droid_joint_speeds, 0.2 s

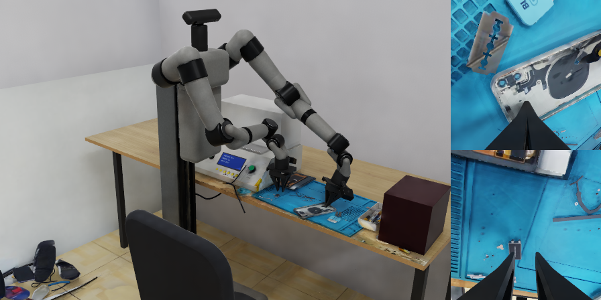R joints -22 -6 -87 -85 -36 81 -59, 308 147 33, 0 0 -100, 99 12 0, 19. L joints -36 12 -39 -48 -12 55 -69, 497 164 14, -28 -28 -92, -63 -67 39, 0. Torso joints 680. Base. Camera 1151 -1367 822, -56 76 -34, 81 59 0

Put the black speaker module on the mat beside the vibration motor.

[-0.08, 0.00, -0.01, -0.04, 0.01, 0.02, -0.03, 0.78, 0.00, 0.00, 0.00, 0.00, 0.00, 0.00, 0.00, 1.00, 0.000, 0.000, 0.000, 0.00]
